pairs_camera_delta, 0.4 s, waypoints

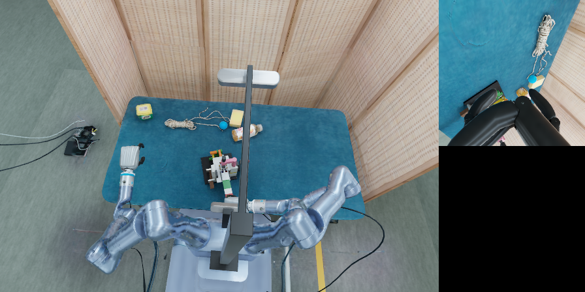R 58 282 1171, -3 47 88, -98 14 -11, 8, tips -27 101 103, -49 109 129, -53 87 95, -55 85 65, -70 83 53. L -365 33 1199, 50 -10 86, 0 -99 -12, 42, tips 23 96 121, 45 126 140, 38 76 82, 48 74 63, 62 70 51. Camera 1297, 2 -47 -88

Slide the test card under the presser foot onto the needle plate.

R: position x=-2 y=-9 z=+6 rotation rx=+0.0 ry=+0.1 rz=-0.1 grip=-8 index index_x=+0 index_y=+0 index_z=+0 | L: position x=+0 y=+0 z=+0 grip=+2 thumb thumb_x=+0 thumb_y=+0 thumb_z=-1 index index_x=+0 index_y=+0 index_z=+0 little little_x=+0 little_y=+0 little_z=+0
